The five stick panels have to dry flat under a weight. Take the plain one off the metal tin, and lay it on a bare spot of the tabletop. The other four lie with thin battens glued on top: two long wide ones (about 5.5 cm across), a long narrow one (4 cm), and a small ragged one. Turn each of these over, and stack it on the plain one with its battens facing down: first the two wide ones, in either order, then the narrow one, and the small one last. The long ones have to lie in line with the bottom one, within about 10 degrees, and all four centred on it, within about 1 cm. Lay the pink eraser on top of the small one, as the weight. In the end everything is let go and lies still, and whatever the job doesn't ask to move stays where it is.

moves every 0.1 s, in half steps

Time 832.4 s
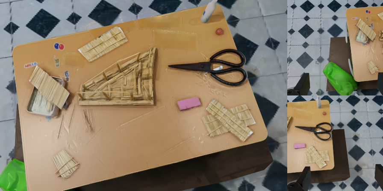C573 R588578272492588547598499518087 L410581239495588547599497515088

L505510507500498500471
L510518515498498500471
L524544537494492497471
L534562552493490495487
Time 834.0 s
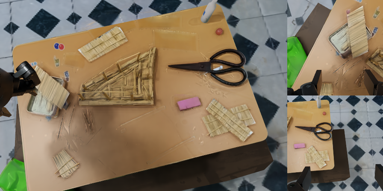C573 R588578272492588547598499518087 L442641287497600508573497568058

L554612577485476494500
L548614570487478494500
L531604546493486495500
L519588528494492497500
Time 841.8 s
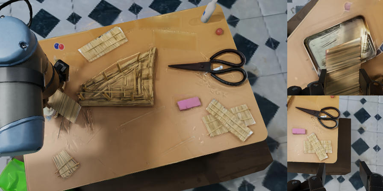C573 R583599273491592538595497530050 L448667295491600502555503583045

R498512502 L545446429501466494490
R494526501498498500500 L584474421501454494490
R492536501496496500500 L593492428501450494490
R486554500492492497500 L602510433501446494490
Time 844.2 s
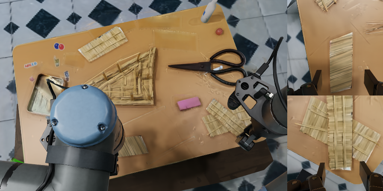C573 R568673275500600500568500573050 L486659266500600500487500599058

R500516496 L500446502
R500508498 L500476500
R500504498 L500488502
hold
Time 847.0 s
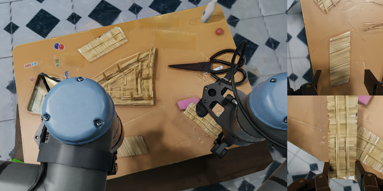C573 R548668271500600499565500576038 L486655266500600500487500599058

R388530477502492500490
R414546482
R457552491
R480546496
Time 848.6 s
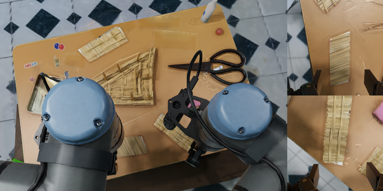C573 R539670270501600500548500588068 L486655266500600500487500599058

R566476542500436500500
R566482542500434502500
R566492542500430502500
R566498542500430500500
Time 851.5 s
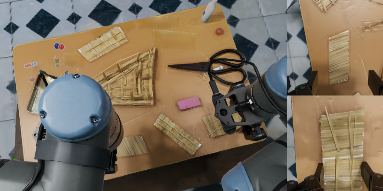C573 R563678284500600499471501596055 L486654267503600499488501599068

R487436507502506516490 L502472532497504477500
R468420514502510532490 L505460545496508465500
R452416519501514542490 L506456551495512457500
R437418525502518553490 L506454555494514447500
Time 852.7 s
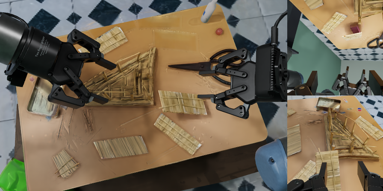C573 R532642296419557517511487598045 L489630293581554479519510598069

R435442525501520561500 L502454551495514441500
R435442525501520561500 L504452553493514441500
R500500500500500500500 L500500500500500500500
R500500500500500500500 L500500500500500500500
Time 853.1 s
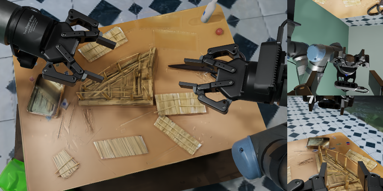C573 R523635300409532525524492597045 L489624300591529472527506596069

R513506493501496490500 L500506486501498510500
R494494501501502506500 L501488510499502490500
hold
hold
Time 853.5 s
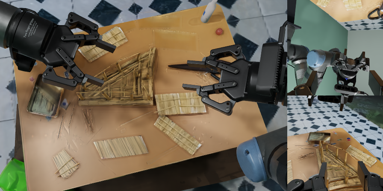C573 R525635299410536524522490597045 L489625298591533473526507596069

hold
hold
R502506500498500496522
R504514498497498490522
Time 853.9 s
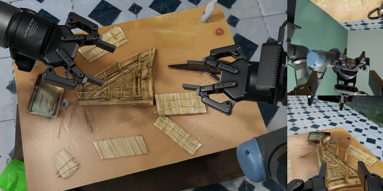C573 R525636299410537524522490597051 L489625298591533473526507596069

R507530495495496473522
R509542493494494461511
R513554491492490445500
R515558492491488435500
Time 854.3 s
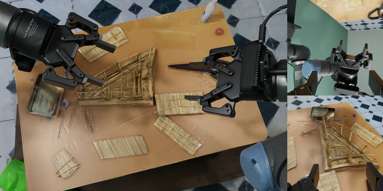C573 R527643298419556519516490598067 L489625298591533473526507596069

R515556492490486426500
R515554492491488424500
R515554494489488424500
R515554494489488424500
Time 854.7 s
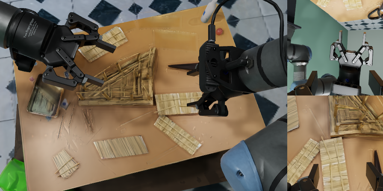C573 R530654296459591508502493600067 L489625298591533473526507596069

R513558495490488428500
R513562495490488430500
R508566497492492449500
R506564497494494465500
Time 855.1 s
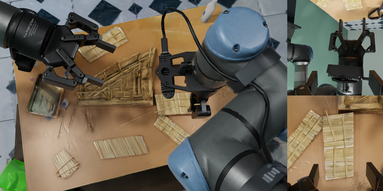C573 R532666295496600500494499600067 L489625298591533473526507596069

R504552498497498488500
R500536500
R500518502
R500510498
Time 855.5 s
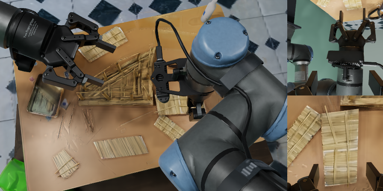C573 R532671295500600500493500600067 L489625298591533473526507596069

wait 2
R498510500500500496500
R496518500503500494500
R496528500503502492500
R496532500503502492500
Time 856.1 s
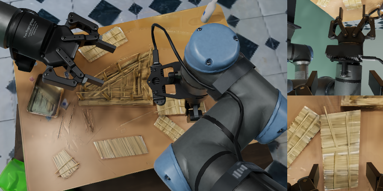C573 R532674295502600501494499600067 L489625298591533473526507596069

R500528498
R500522500
R502512500500500500478
R500506500500500500478
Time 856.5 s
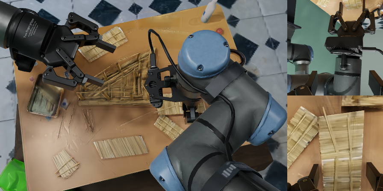C573 R531678295505600501494499600061 L489625298591533473526507596069

R502502500500500500478
R502500500500500500490
R502500500500500500490
R500500500500500500490
R500500500
hold
R500488500 L505492507500502496500
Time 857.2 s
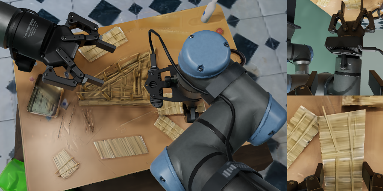C573 R531678295505600501494499600055 L489625298591533473526507596069

R500476500 L508486515499502492500
R500444500 L517470530499506478500
R498422502 L521462541496508465500
R498424502 L524454549495512457500
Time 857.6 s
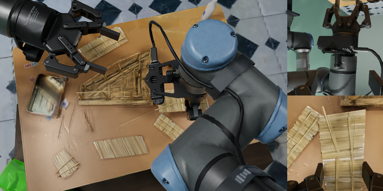C573 R532668295505600501494499600055 L492619304593518469530504595069

R498444502 L524456549495510457500
R498462502 L520466537496508469500
R494464503 L515476526498504480500
R485456506502504514490 L509490513499502494500
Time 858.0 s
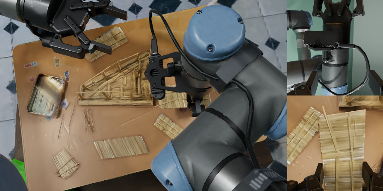C573 R531661295504600501494499600055 L495612310594500465535500594069

R475448509503506529490 L505498507
R468440514506510551490
R466442514509512561490
R466442516512514572490
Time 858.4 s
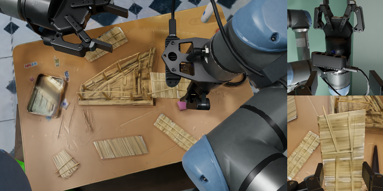C573 R525651297473596506502494600055 L495612311594500465535500594069

R466444514512514574490
R468446514512514574490
R470448513510514574490
R470452513510514574490
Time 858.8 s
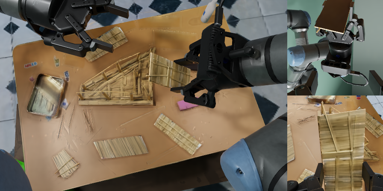C573 R519640300434573517515490598055 L495612310594500465535500594069

R470452513510514574490
R468450512510516574490
R468450514510514574490
R466448516510514572490
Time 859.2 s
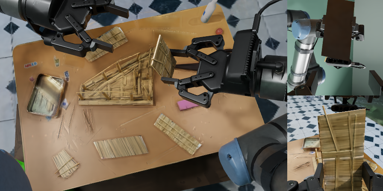C573 R514631303410534528528493596055 L495612310594500465535500594069

R464444518510514570490
R457446519508510555490
R453452521505508541490
R456470519502504520490
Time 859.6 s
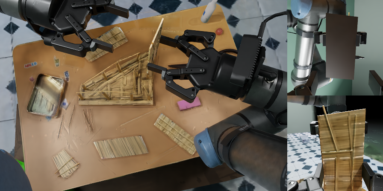C573 R506621306406502535535499594055 L495612310594500465535500594069

R462486516499502508490
R479498510
R489500505
hold
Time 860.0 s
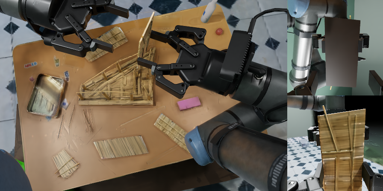C573 R503620308407500536536500593055 L495612310594500465535500594069

hold
L513500495
L525502491
L548500481502502498500
L561498477
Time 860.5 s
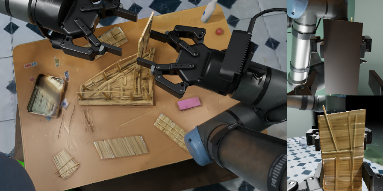C573 R503620308407500536536500593055 L501613309593499465535500593069

L553496480
L534496488
L511496495500500500477
L504496498500500500477
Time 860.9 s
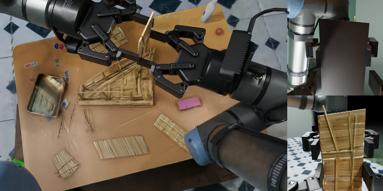C573 R503620308407500536536500593055 L507613306593499464536500593069

L500496500500500500477
L500496500502500500491
L500496500500500500491
L500496500500500500491
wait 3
R500502500500500500514
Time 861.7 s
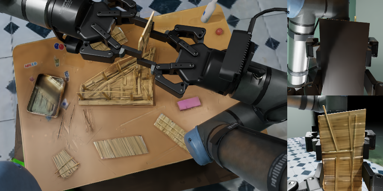C573 R503620308407500536536500593055 L507613306593499464536500593055

R502502498500500500512
R511502495500500500512
R519502492500500500506
R540500485 L492508499
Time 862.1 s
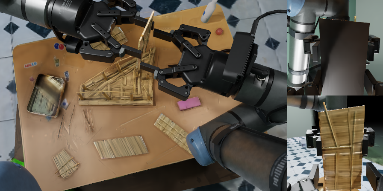C573 R505621307407500536536500593067 L507613306593499464536500593055

R555498478 L484512496
R553496480 L478534481503496510490
R538496486 L478550467503494523490
R519496494 L482570450505490541490
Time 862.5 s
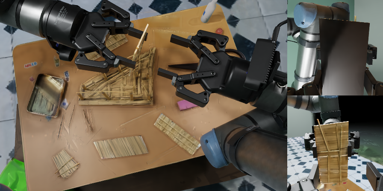C573 R512621304407500536536500593068 L504618304594505466534501594055

R510496497 L482576446504488551490
R502496498 L485578442505484559490
L484576446505484561490
L486574446507484563490
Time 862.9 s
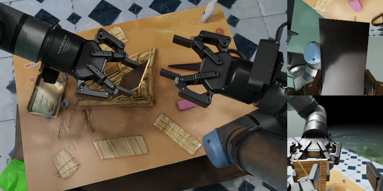C573 R513621304407500536536500593068 L500633293587543476523508597055

L488572448507484563490
L488570448507484565490
L488570450507484565490
L486570448507484565490
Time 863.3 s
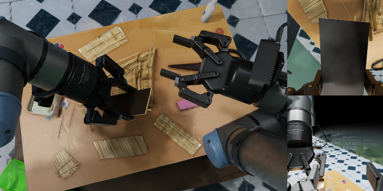C573 R513620304407500536536500593068 L498646284564576486509510599055

L486570448509482563490
L484572448507484563490
L486574448507484563490
L486580450505486561490
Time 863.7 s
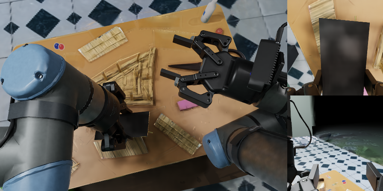C573 R513620304407500536536500593068 L495659275530595495496506600055

L486586450507484559490
L487586460505488547490
L490584467504490539490
L494568481502496520490
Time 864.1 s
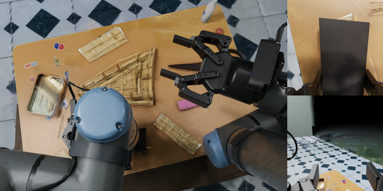C573 R513620304407500536536500593068 L493673268502600500488500599055

L499556488501498508490
L498536496
L498526498
L498514498
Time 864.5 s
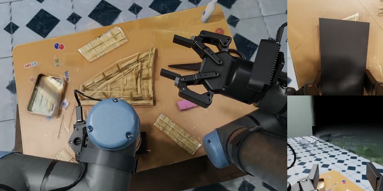C573 R513620304407500536536500593068 L493679267500600501487499599055

L498508498
L498504498498500502514
L498504498498500502513
L498492498500500500513
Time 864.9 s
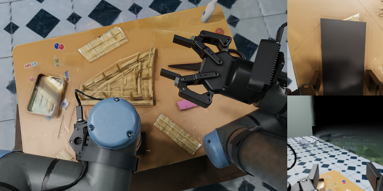C573 R513620304407500536536500593068 L493679267500600500487500599062

L500480498500500500506
L499448506500496500500
L496424514498494500500
L490416555500488500500
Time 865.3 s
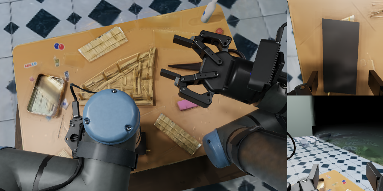C573 R513620304407500536536500593068 L493671268500600500486500599068

L481426592500484500500
L475456630500480500500
L470480635500478500500
L470500639500476500500
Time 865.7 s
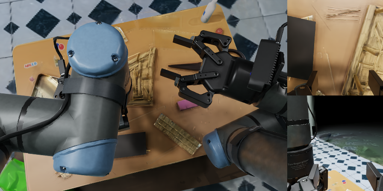C573 R513620304407500536536500593068 L489661291500600501473500596068

L470500639500474502500
L472502640498474500500
L472502640498474500500
L472508640498476500500
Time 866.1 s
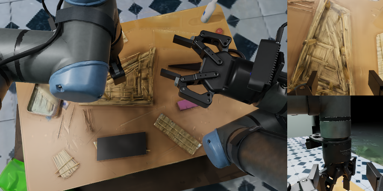C573 R513620304407500536536500593068 L484661317500600500458500591068

L471514642500478502500
L473540626500480502500
L475564608500484500500
L485580563498490500500
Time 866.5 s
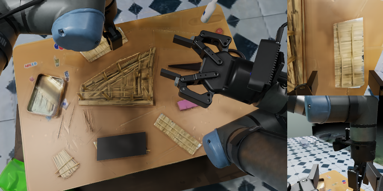C573 R513620304407500536536500593068 L480668338500600500448500585068

L492578531
L498556504
L498538500
L498516498
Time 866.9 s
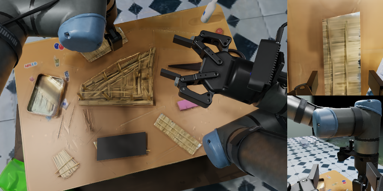C573 R513620304407500536536500593068 L479677341500600500447500585068

L498510498
L498506498
L498506498
L498504498
L498504498
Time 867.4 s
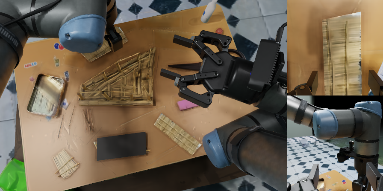C573 R513620304407500536536500593068 L479678341500600500447500585068

hold
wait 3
L500506500
L500514502
L500516502
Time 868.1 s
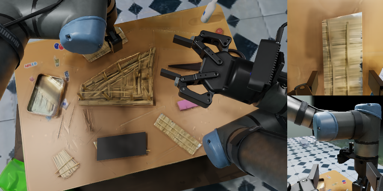C573 R513620304407500536536500593068 L479679341500600500447500585068

L498516502
L498508500500500500477
L498504500500500500477
L500500500500500500477
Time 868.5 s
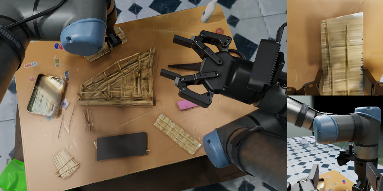C573 R513620304407500536536500593068 L479681341500600500447500585054

L502500500500500500491
L502500500500500500491
L502500500500500500491
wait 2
R496502500 L500486500
R492502499 L500474500
R494502499 L504446496501504488490
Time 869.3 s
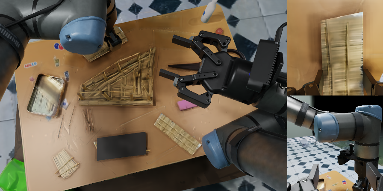C573 R513620304407500536536500593068 L479679340500600499447501585054

L507426495505510478490
L514408484507518459490
L517404472506524448490
L522404464507528438490
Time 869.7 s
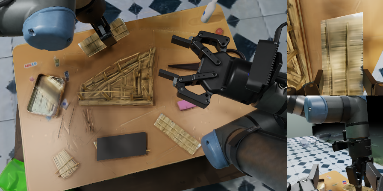C573 R512620304407500536536500593068 L481666338521598501456509589054

L524410463507528436490
L527418461508528434490
L527418459508530434490
L527420459508530434490
